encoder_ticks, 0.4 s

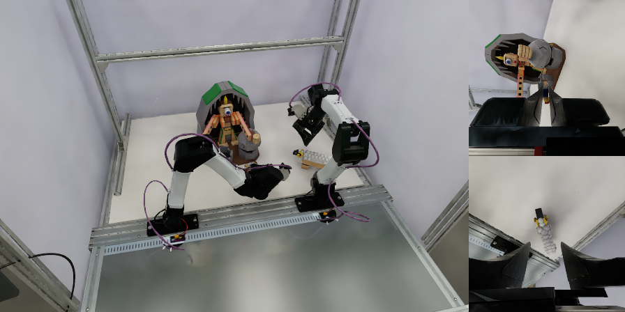R joints -3 69 67 -71 -10 -46, 222 -315 172, 30 17 -94, 68 -73 8, 65. L joints -94 105 51 20 -72 34, 150 -57 121, 94 -30 -18, -28 -33 -90, 11. Camera -687 178 999, 72 -13 -69, -18 -98 0
2009,2834,2808,1246,1933,1530,65,982,3239,2634,2271,1223,2434,11

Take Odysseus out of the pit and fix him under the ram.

1905,2848,2771,1195,1894,1315,66,940,3346,2586,2627,1183,2777,0
